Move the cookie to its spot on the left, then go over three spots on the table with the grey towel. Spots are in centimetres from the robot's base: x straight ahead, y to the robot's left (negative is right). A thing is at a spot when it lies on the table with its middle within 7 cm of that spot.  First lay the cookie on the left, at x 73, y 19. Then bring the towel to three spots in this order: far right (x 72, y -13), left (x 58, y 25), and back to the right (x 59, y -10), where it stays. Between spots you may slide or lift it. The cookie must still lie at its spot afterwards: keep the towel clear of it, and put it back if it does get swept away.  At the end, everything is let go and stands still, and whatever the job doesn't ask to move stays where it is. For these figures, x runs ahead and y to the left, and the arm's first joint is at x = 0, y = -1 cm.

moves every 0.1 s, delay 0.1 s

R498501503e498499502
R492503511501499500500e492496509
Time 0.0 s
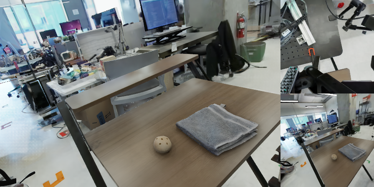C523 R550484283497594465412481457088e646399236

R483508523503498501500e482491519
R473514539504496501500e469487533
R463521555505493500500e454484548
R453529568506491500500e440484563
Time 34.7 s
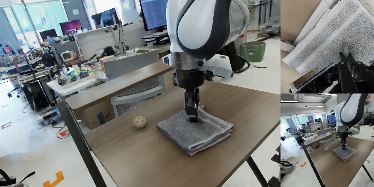C523 R523582364500600497467497406009e584434311

R478492461503502499491
R477492464503502500491
R475493467503502500491
R472493470503502500491
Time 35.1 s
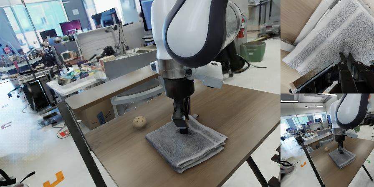C523 R514582353500600497467498406009e579433306

R470494473503502500491
R478494482503502500491
R479496487502502499491
R482499491502503498491
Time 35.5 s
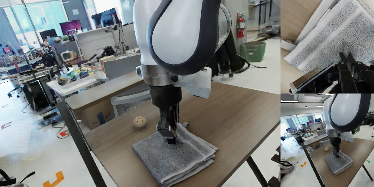C523 R504581344499600498467498406009e575433302

R483500493502503498491
R483502494502502498491
R489502496502502498491
R491503497502502498491
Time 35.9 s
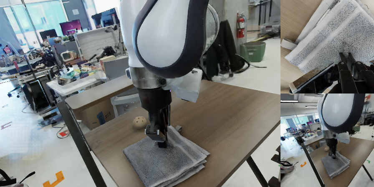C523 R498580341499600499467498406009e572434300

R494502498502502498491
R494502499502502498491
R494501499502502498491
R494501499502502498491
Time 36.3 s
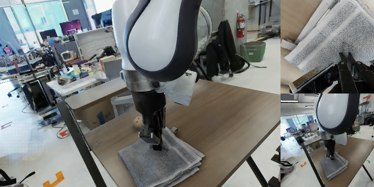C523 R494580340499600499467498406009e571436299

R494501498502502498491
R496502499502502498491
R499502499502502498491
R501502500502502498491
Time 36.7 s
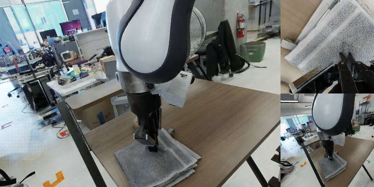C523 R492580340499600499467498406009e570437299

R503501501502502498491
R504501501502502498491
R504501501502502498491
R504500501
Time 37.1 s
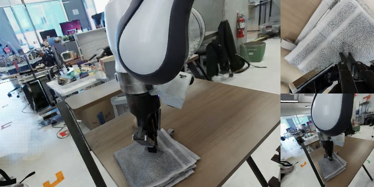C523 R491580339499600499466498406009e569437299

R503500502
R503500502
R502500502
R502500501
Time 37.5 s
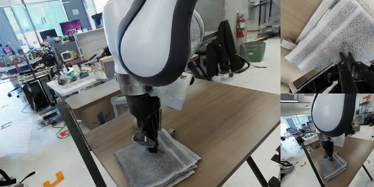C523 R492581339500600500465500406009e569437298

hold
hold
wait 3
R509499504
R518499508
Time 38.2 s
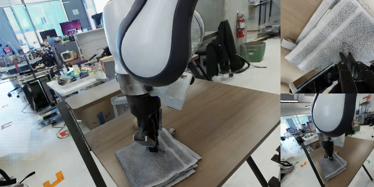C523 R492581340501600501465501406009e569437298

R531499515
R541498519
R542496520
R544494521499498503491
